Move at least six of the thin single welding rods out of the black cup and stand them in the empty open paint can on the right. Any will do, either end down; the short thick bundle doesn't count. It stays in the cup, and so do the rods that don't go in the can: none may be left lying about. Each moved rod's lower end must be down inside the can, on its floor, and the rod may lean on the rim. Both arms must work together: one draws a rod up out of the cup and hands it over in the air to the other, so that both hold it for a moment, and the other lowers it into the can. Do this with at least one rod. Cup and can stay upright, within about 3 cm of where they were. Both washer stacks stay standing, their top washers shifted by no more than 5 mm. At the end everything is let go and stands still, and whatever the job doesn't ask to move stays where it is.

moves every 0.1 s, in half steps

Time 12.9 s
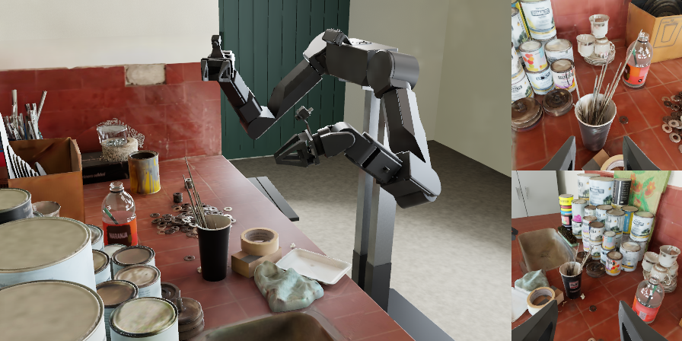C521 R464589687486517402401499514045e494642776 L512621591405531492491499600034e618648620

hold
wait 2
L471502507494506498500
L444502513490512493500
L430504516491516492500
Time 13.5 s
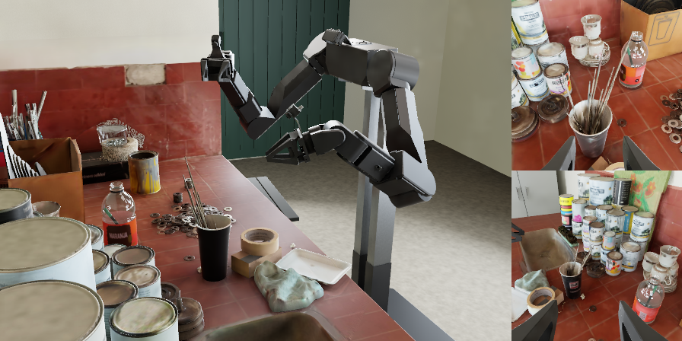C521 R464589686486517402401499514045e494642776 L505620594406533496497505600034e612646617

L433510509491514490500
L434512507491512490500
L434508507491512490500
L433508511491514490500
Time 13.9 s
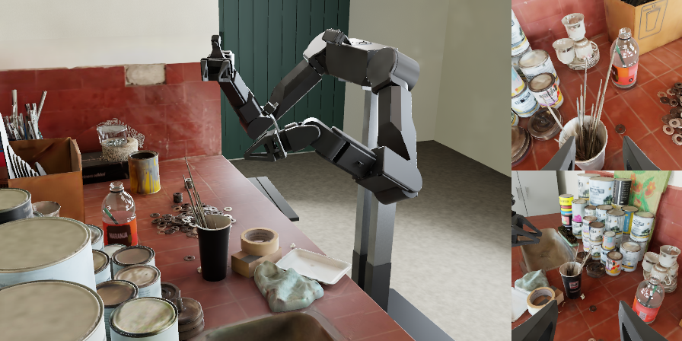C521 R464589686486517402401499514045e494642776 L491621598408539503509513599034e600642612

L433510511491512490500
L432514512493512491500
L431516514493514491500
L430514512493514491500
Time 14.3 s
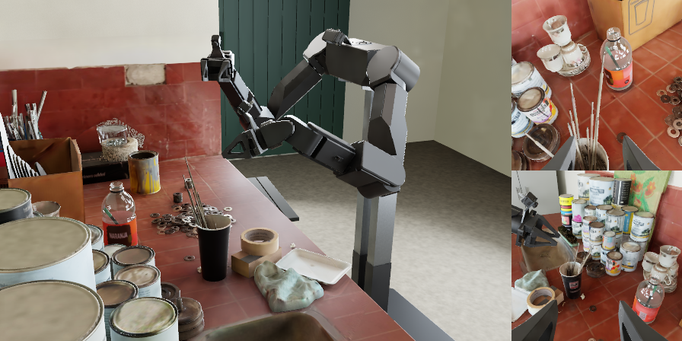C521 R464589686486517402401499514045e494642776 L478621601411544509520520596034e588636609

L431512510493514491500
L457512504497506492500
L464516502499504493500
L462520503496506494500
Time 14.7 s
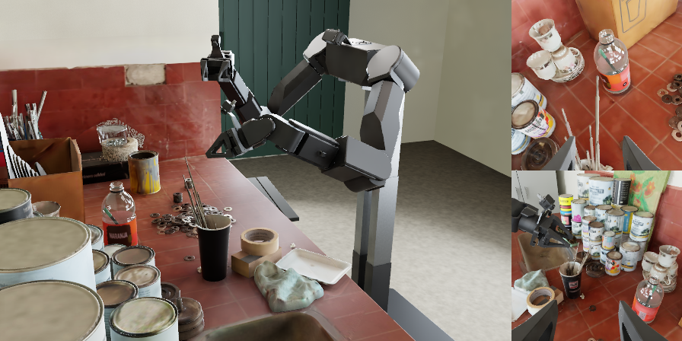C521 R464589687486517403401499514045e494642776 L468623604413548513527524593034e579632609

L456518507499506493500
L474510504
L481516499
L482520497
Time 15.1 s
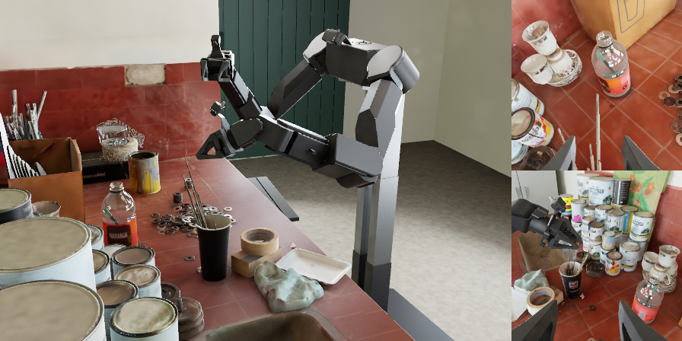C521 R464589687486517403401499514045e494642777 L462624605414550514529524592034e573629609

L480518502
L483514504
L485512500
L485514500
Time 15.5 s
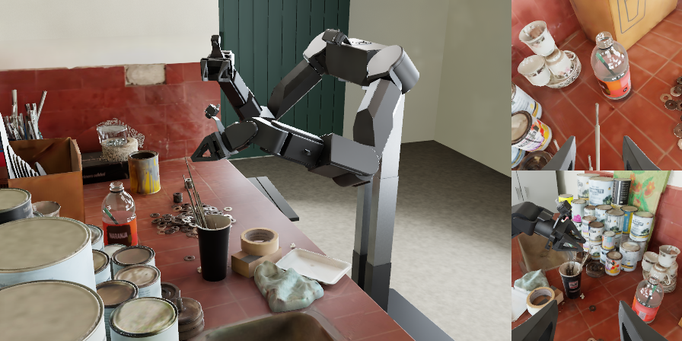C521 R464589687486517403401499514045e494642777 L460626605415550514530524592034e571629610

L486514503
L486514503
L491510501
L496506498
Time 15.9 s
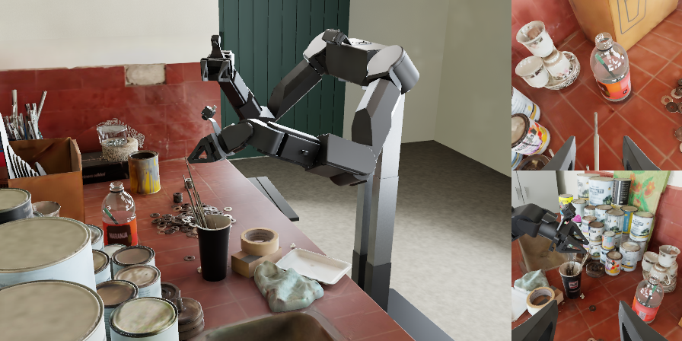C521 R464589687486517403401499514045e494642777 L457627606415550515530524592034e569629610

L499506497
L499506497
L499504497
hold
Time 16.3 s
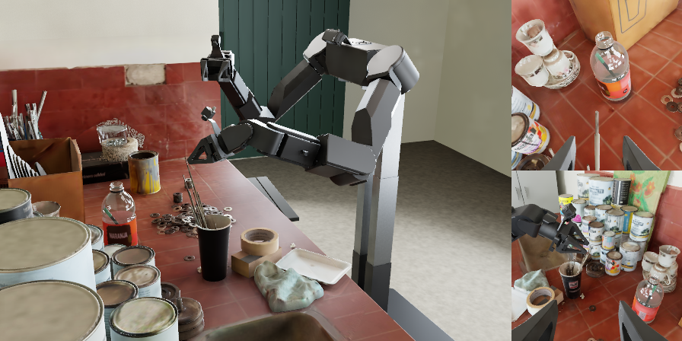C521 R464589687486517403401499514045e494642777 L457627606415550515530523593034e569629610

hold
hold
L487508499
L474514500
L472518505
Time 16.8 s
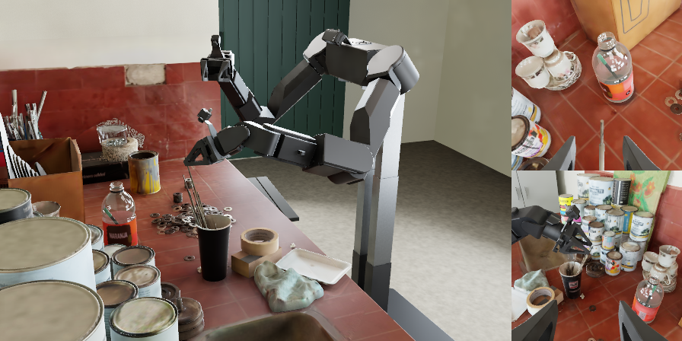C521 R464589687486517403401499514045e494642776 L454629605415550514530524592034e567628611

L474518506
L487512501500500500466
L496504498500500500466
L501500498500500500482
